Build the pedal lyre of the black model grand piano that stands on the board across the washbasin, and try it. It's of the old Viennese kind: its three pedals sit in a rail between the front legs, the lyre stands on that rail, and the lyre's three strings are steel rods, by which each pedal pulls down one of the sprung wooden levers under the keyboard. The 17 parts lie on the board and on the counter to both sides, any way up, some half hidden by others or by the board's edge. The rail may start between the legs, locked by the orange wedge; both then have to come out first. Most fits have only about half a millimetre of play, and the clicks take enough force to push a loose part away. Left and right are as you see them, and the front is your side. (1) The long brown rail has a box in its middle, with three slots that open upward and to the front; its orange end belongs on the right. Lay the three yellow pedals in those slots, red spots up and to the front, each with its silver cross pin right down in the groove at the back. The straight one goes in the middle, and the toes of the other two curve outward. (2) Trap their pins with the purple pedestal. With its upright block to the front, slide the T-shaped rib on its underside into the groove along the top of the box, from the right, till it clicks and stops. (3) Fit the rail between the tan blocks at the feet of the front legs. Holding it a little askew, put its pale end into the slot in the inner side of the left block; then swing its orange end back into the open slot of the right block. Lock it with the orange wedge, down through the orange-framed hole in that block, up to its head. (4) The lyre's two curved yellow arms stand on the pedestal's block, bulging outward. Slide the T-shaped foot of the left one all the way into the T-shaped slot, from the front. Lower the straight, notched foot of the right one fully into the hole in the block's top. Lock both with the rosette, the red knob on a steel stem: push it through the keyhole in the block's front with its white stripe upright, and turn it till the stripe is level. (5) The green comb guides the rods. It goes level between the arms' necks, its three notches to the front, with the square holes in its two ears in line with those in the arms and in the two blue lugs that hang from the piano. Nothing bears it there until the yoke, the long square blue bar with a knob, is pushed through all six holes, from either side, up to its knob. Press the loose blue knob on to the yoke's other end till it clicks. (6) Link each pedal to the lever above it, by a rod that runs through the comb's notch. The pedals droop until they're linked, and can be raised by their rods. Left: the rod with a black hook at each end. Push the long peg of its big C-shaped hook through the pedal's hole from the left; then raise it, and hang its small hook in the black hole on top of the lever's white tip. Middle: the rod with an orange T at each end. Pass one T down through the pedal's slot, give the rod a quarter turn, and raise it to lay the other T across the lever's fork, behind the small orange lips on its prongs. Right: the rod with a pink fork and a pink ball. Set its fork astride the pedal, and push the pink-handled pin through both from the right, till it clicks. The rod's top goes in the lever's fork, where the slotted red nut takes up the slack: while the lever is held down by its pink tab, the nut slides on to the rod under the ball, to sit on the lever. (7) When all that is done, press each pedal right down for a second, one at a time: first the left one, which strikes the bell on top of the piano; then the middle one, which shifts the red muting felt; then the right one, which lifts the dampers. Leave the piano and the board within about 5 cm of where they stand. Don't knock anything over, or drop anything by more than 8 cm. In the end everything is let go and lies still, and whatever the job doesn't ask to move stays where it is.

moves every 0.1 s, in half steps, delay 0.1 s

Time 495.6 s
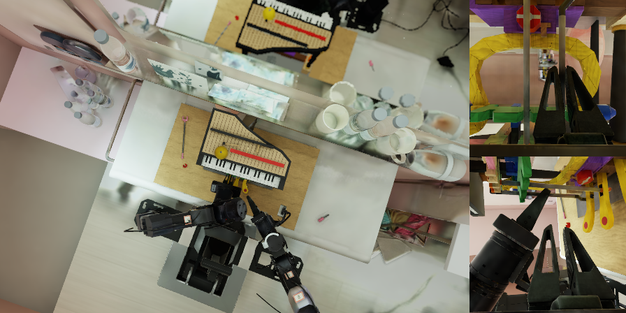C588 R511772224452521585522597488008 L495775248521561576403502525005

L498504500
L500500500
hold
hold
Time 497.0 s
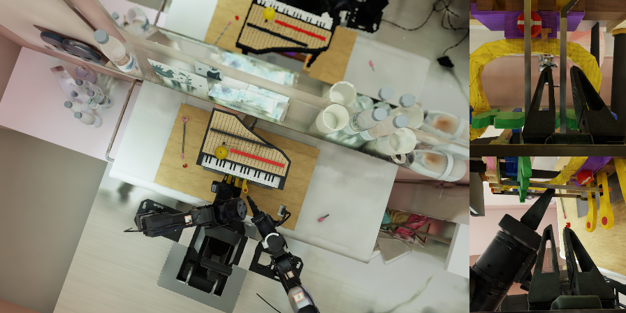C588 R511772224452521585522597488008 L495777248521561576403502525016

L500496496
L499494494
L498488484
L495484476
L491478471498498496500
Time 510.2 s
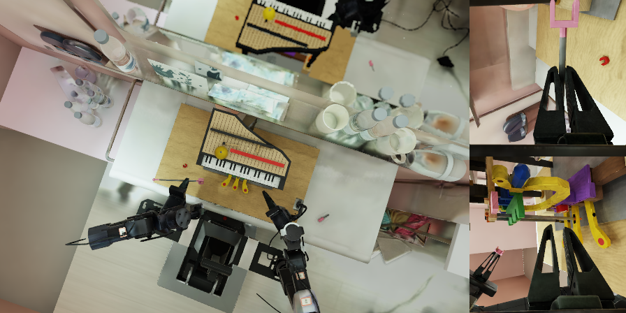C588 R526771228454534582539591484008 L457763240530564571490576436005

L566520498507510511496
L568520498507510511496
L572524498507510511496
L550516498505506505496
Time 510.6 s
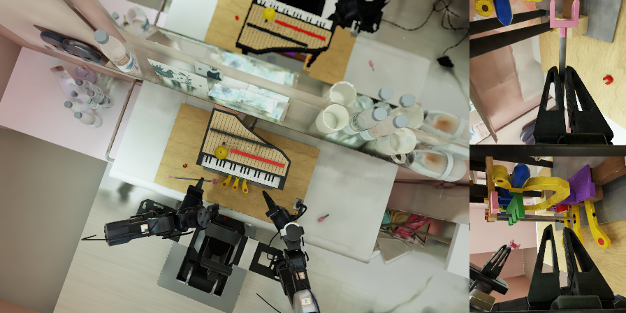C588 R526771228454534582539591484008 L471769241527564572475577442005

L548518494507506505496
L554522494509508509496
L568534492507510511496
L548524494505508507496
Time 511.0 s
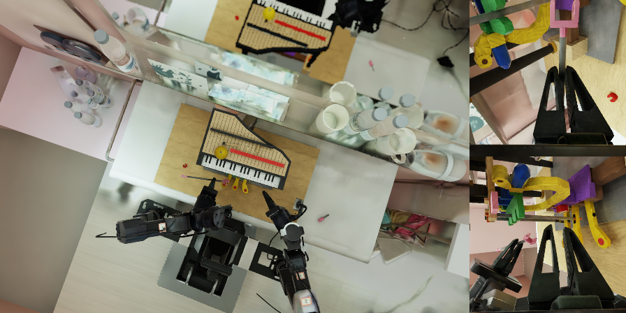C588 R526771228454534582539591484008 L480774241526562574468577446005

L543522491505508505496
L549524488507508507496
L563538487510510513496
L559538485512516519496
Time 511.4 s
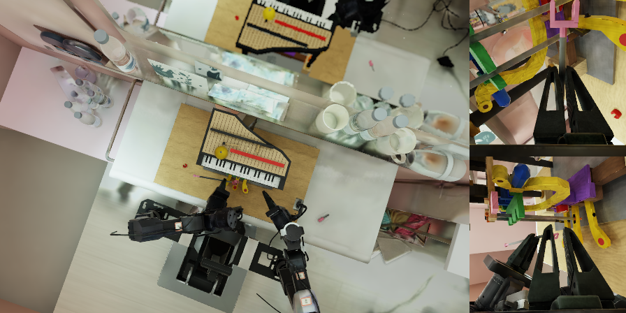C588 R526771228454534582539591484008 L489780240524561575459577451005

L550524482514520518496
L534504484516520518496
L522494485518522520496
L518490486519522522496
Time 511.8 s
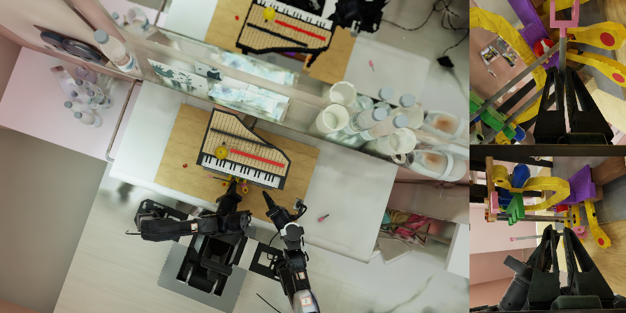C588 R526771228454534582539591484008 L498785238524558578439572466005

L518492484517522522496
L518490484517522522496
L518490484518520520496
L516490484518520520496
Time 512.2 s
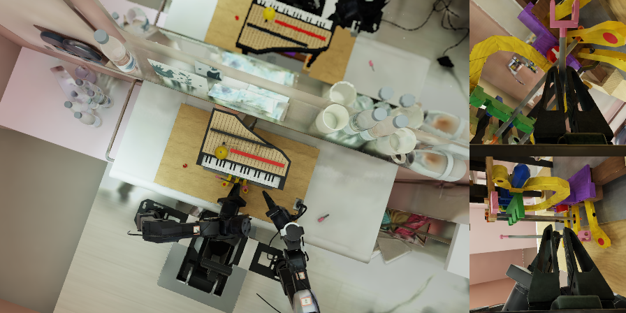C588 R526771228454534582539591484008 L501784237526552581423562486005

L516492482519520522496
L516492482519518524496
L516492480519518524496
L516492480519518524496
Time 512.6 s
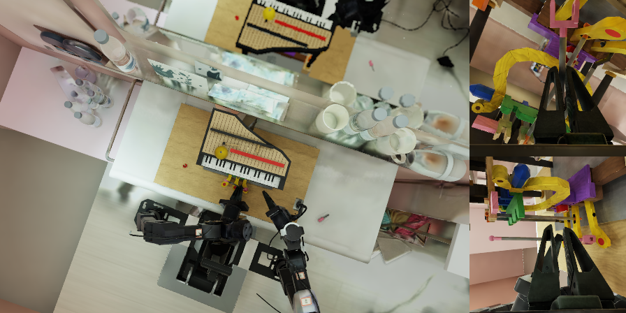C588 R526771228454534582539591484008 L504783234528546584411545505005

L516490480519518522496
L514490484517516524496
L513492486517514524496
L510490497517510524496
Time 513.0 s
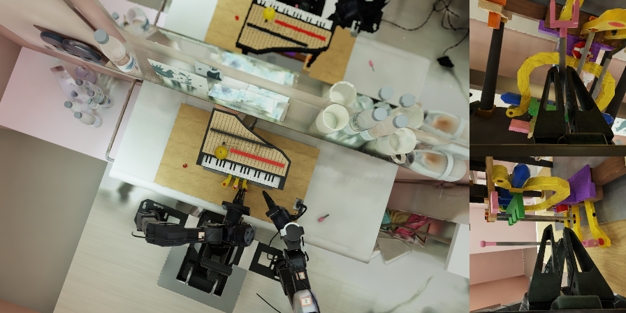C588 R526771228454534582539591484008 L506782232529541587405524520005

L507488505517504524496
L506490513514502516496
L508494515507500509496
L504494516504498504496
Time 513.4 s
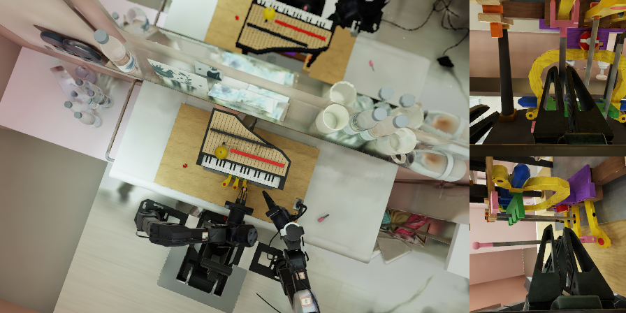C588 R526771228454534582539591484008 L508781233526536589404505526005

L503494512504500504496
L503496510
L503496512
L504498514
